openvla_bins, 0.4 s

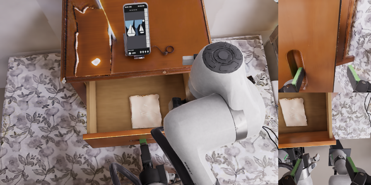R 159 56 814, 4 35 94, 100 -7 -2, 85. L 15 187 1043, -17 -75 64, 9 64 76, 86. Camera 1348, -4 -34 -94

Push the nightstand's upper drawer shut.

163 136 110 128 128 128 255 126 92 141 128 128 128 255
